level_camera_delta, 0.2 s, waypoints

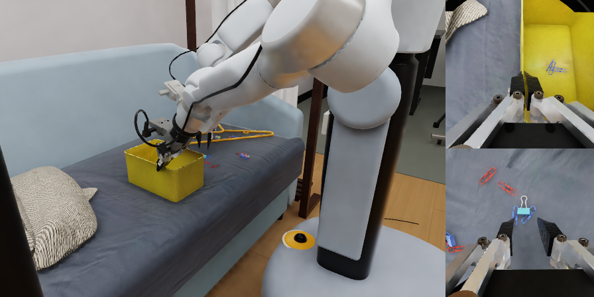R -65 443 1048, -8 96 -26, -95 0 30, 30. L -168 396 778, -47 81 35, 60 0 80, 3. Camera 484, 0 40 92, 100 0 0

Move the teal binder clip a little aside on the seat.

R500512492499501501501 L500500500499499499497
